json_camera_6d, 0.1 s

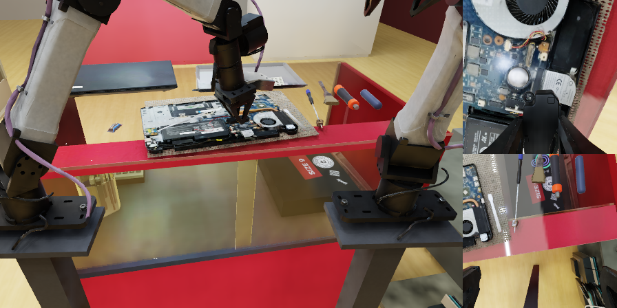R 323 -291 657, -4 47 88, 100 0 4, 90. L 17 -91 786, 17 75 64, 50 50 -71, 24. Camera 417, 2 -83 -55
{"right": {"position": [0.323, -0.291, 0.657], "rotation": [-0.020, -0.882, 0.472, 0.999, -0.001, 0.041], "gripper": 0.090}, "left": {"position": [0.017, -0.091, 0.786], "rotation": [0.848, -0.444, 0.291, 0.503, 0.497, -0.707], "gripper": 0.024}}

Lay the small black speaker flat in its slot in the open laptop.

{"right": {"position": [0.323, -0.291, 0.657], "rotation": [-0.020, -0.882, 0.472, 0.999, 0.000, 0.041], "gripper": 0.090}, "left": {"position": [0.044, -0.093, 0.784], "rotation": [0.901, -0.387, 0.193, 0.386, 0.517, -0.764], "gripper": 0.014}}
